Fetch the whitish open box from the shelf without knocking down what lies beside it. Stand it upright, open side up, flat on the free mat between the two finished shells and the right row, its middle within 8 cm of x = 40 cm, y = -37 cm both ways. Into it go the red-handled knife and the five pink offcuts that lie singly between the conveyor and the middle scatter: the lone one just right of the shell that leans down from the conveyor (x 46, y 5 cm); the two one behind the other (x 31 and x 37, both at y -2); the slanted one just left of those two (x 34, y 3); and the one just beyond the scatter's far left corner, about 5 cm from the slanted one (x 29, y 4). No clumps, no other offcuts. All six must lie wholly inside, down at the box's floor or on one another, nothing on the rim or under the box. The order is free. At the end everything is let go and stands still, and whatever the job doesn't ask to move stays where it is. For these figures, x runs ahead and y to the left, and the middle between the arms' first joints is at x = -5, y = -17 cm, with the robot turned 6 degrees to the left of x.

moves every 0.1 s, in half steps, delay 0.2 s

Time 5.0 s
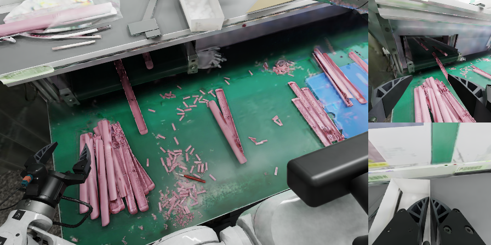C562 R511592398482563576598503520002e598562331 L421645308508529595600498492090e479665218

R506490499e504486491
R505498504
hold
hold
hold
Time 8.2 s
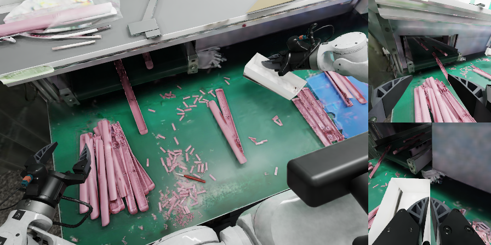C562 R568666394432561542555504583002e656596308 L421645308508529595600498492090e479665218

R497602510498494496499
R500576503
R500550500
R499528502
R499520502
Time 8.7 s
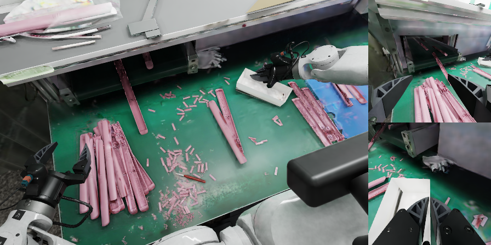C562 R566688398430563534546504589002e642596325 L421645308508529595600498492090e479665218

R499508502e501510498
Re505508496
hold
hold
hold
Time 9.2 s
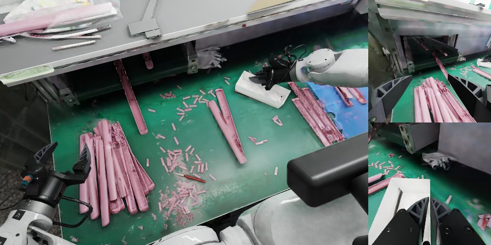C562 R565693398430563533546504589002e641598326 L421645308508529595600498492090e479665218

R500500500500500500518
R500498500500500500518
R500470500500500500512
R500440500
R474418484501508498500
R450416467498514496500
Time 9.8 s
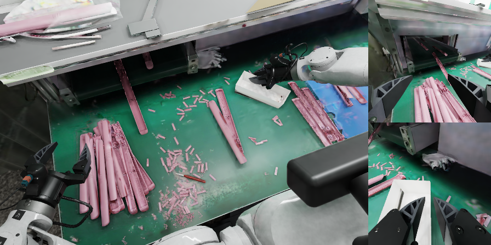C562 R566689398430564533546504589019e642597325 L421645308508529595600498492090e479665218

R414450441494518495500
R399490432490524493500
R389510415487522491500
R389512418490522490500
R384514414490524490500e414508561
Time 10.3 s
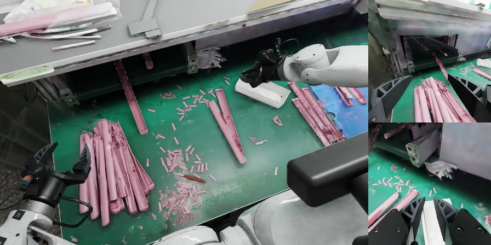C562 R550678388443570543563505577019e642592323 L421645308508529595600498492090e479665218

R383514413488524489500e390514564
R377512411487524491500
R377512414488524489500
R379514415488524489500
R379512415490526490500
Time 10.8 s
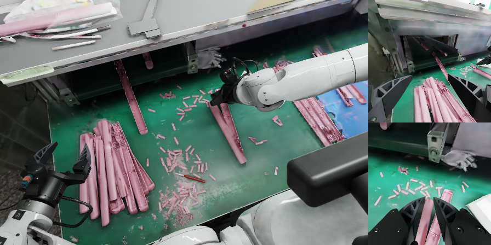C562 R523682368463580548583504556019e616594337 L421645308508529595600498492090e479665218

R382518418490524490500
R382526418491520491500
R408536436495512496500
R430546450
R469530478
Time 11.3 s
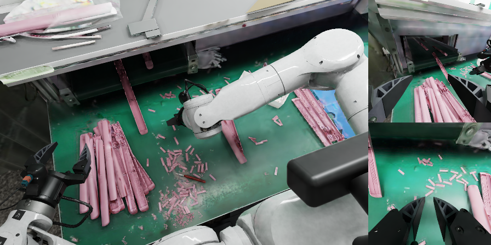C562 R494687348482586547593500536019e578602339 L421645308508529595600498492090e479665218

R490510490
hold
hold
hold
hold
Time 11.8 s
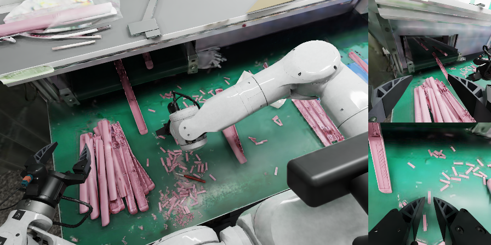C562 R488692344482587547594500535019e569606336 L421645308508529595600498492090e479665218

R498514506
R496526509
R496528509
R494524508
R497518508
R499512504
R499506502
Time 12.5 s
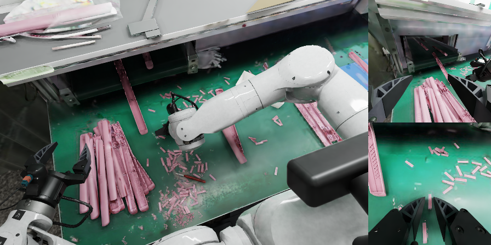C562 R487697346482586547594500535019e568609336 L421645308508529595600498492090e479665218

R501506498e494494498
R502506497e496492499
R504506498
R504506498
R504506498
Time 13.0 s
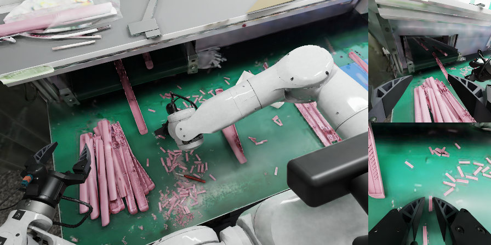C562 R486698347482586547594501535020e567608335 L421645308508529595600498492090e479665218

R504506498
R505506496
R505506496500500497481
R505506496500500497481
R504506495498498499493
R504506495
R504506495
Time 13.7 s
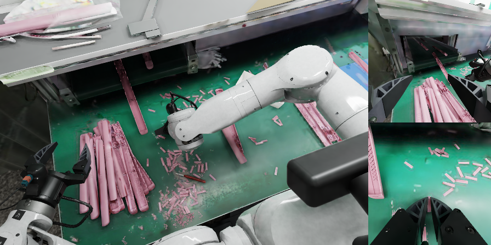C562 R486698347482586548594500535005e567608335 L421645308508529595600498492090e479665218

R504506495
R505490496
R508476496
R506462502
R506462502
R503476502
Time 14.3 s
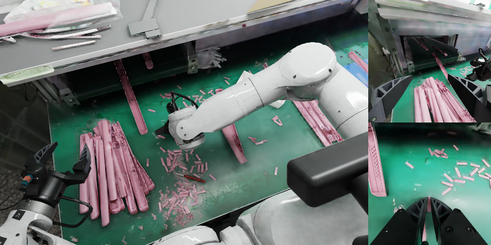C562 R487696346482586547593500536005e568607336 L421645308508529595600498492090e479665218

R502492501
hold
hold
R519496508498498499496
R533494516498492499496
R563488536500484500496
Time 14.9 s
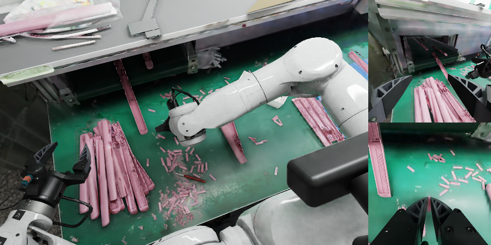C562 R488691347482586547593500536005e569604336 L421645308508529595600498492090e479665218

R588484549500478500496
R609482561500476500496
R616480561500474500496
R620480562500474500496
R619480561500474500496
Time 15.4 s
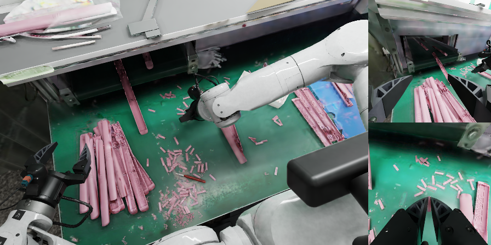C562 R507687357473587542584500554005e594596341 L421645308508529595600498492090e479665218

R620480562500476500496
R620480562500476500496
R619480561500476500496
R614480560500478500496
R609480561500480500496
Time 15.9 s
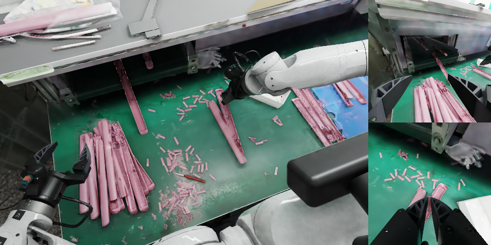C562 R533682370463587534568500574005e625589335 L421645308508529595600498492090e479665218

R606482559500480500496e562510456
R597498553503482500496e545514465
R585510549502484501496
R553542529498490499496
R530566517
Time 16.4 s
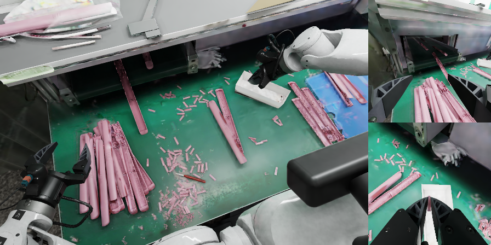C562 R562679385456586524547500588005e643590323 L421645308508529595600498492090e479665218

R510576497
R504572498
R501542498
R501514498
hold
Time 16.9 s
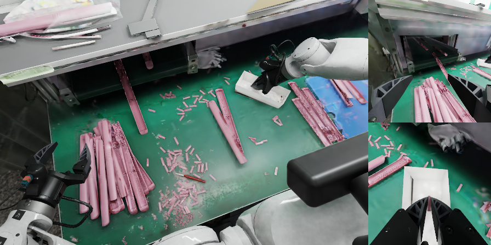C562 R567693388456587523545500589005e641594325 L421645308508529595600498492090e479665218

hold
hold
R498498499502500501515
R498498499502500501515
R500468500500500500511
R502438501
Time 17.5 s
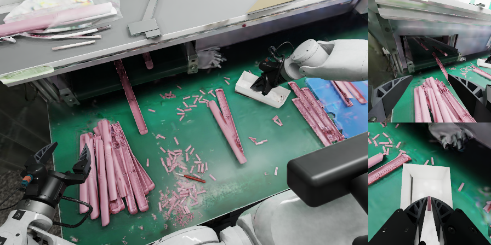C562 R567694388456587523545500589013e641594326 L421645308508529595600498492090e479665218

R473422483502506501500
R448424463502514501500
R420458440500516503500
R410492433500520503500
R405512417497520500500
